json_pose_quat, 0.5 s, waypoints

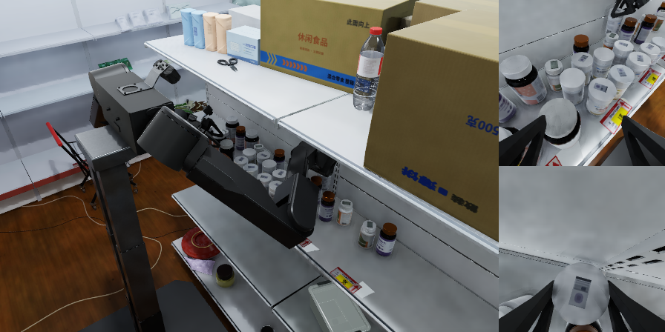R 556 -198 112, 63 15 -76, 22 -98 -1, 52. L 337 148 144, 66 -58 -48, -65 -76 3, 79. Camera -298 -921 870, 49 67 -56, 81 -59 0
{"right": {"position": [0.556, -0.198, 0.112], "rotation": [0.041, -0.933, -0.102, -0.342], "gripper": 0.052}, "left": {"position": [0.337, 0.148, 0.144], "rotation": [0.186, 0.809, -0.290, 0.476], "gripper": 0.079}}

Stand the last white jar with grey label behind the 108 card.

{"right": {"position": [0.552, -0.169, 0.162], "rotation": [0.044, -0.928, -0.106, -0.356], "gripper": 0.012}, "left": {"position": [0.337, 0.151, 0.149], "rotation": [0.183, 0.807, -0.293, 0.479], "gripper": 0.080}}
